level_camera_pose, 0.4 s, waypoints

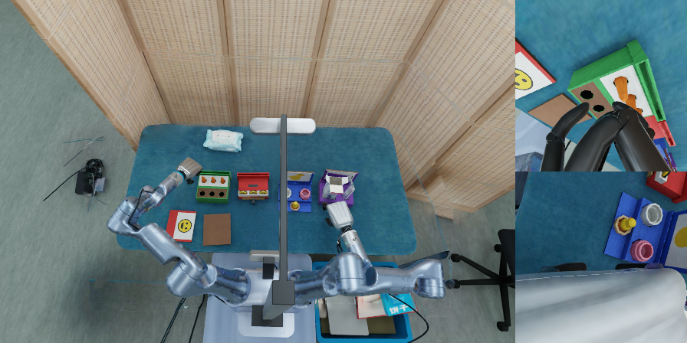R 290 1196 428, -43 87 25, -24 -38 89, 31, tips -8 96 115, -25 121 141, -25 80 84, -39 82 69, -57 80 62. L -286 1243 620, 29 94 -19, 51 2 86, 27, tips 26 93 114, 56 115 140, 46 80 85, 53 84 62, 67 80 48. Camera 1366, 0 88 47, 100 0 0
R573799357457587525476462589031t500500500i500500500m500500500r500500500l500500500 L428811405529594481551502586027t500500500i500500500m500500500r500500500l500500500

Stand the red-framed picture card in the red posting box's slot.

R573799357457587525476462589037t500500499 L424815394529594484545502589035t500500501i500501500
